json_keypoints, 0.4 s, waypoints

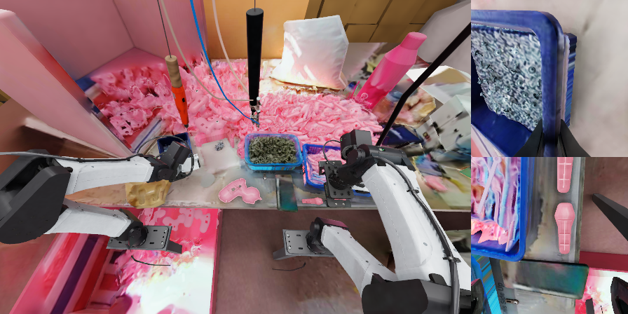R 156 -339 137, 18 -4 -98, -98 0 -18, 97. L 285 233 48, 59 23 -77, -72 -29 -63, 10. Camera -85 -48 663, 56 3 -82, 3 -100 -2
{"right": {"points": [133.6, -334.4, 254.9, 213.3, -339.0, 147.8, 98.1, -339.4, 126.2]}, "left": {"points": [213.8, 205.3, 140.3, 273.9, 228.8, 38.1, 295.4, 237.5, 57.2]}}

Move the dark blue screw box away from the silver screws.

{"right": {"points": [133.7, -334.4, 254.9, 213.8, -338.9, 147.9, 97.6, -339.4, 126.2]}, "left": {"points": [213.0, 205.2, 139.8, 261.6, 224.0, 27.3, 306.1, 241.9, 66.7]}}
